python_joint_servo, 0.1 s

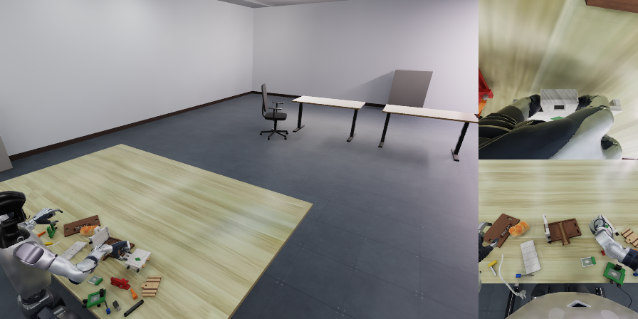R joints -35 -44 61 3 -82 24 36, 351 -182 62, 20 -51 -84, 93 37 -1, 34, tips -3 72 135, -1 119 133, -11 81 86, -26 81 86, -39 85 77. L joints 40 111 -21 -41 -17 20 89, 240 248 218, 76 -25 -60, 65 15 75, 42, tips -1 70 136, -1 127 135, 12 82 88, 27 82 88, 40 86 79. Camera -206 -1270 1109, 76 50 -41, 55 -84 0
right.servo_j([-0.607, -0.767, 1.062, 0.052, -1.423, 0.423, 0.635])
right.gripper.move(0.034)
right.move_thumb(-0.003, 0.072, 0.135)
right.move_index(-0.001, 0.119, 0.133)
right.move_middle(-0.011, 0.081, 0.086)
right.move_ring(-0.026, 0.081, 0.086)
right.move_little(-0.039, 0.085, 0.077)
left.servo_j([0.690, 1.945, -0.366, -0.711, -0.296, 0.351, 1.545])
left.gripper.move(0.042)
left.move_thumb(-0.001, 0.070, 0.136)
left.move_index(-0.001, 0.127, 0.135)
left.move_middle(0.012, 0.082, 0.088)
left.move_ring(0.027, 0.082, 0.088)
left.move_little(0.040, 0.086, 0.079)

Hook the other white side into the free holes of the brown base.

right.servo_j([-0.659, -0.834, 0.930, -0.077, -1.196, 0.339, 0.665])
right.gripper.move(0.000)
left.gripper.move(0.047)
left.move_index(0.000, 0.126, 0.135)
